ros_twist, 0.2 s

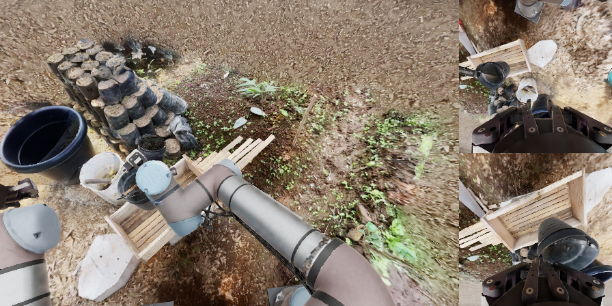R 437 176 367, 50 20 -84, -27 96 7, 3. L 315 460 538, 41 10 -91, -38 92 -7, 40. Camera 4 -24 1112, 56 -6 -83, -12 -99 0

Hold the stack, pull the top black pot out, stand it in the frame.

right_twist: {linear: {x: -0.040, y: -0.008, z: -0.007}, angular: {x: 0.00, y: 0.00, z: 0.00}}
right_gripper: {position: 0.000}
left_twist: {linear: {x: 0.000, y: 0.000, z: 0.000}, angular: {x: 0.00, y: 0.00, z: 0.00}}
left_gripper: {position: 0.040}
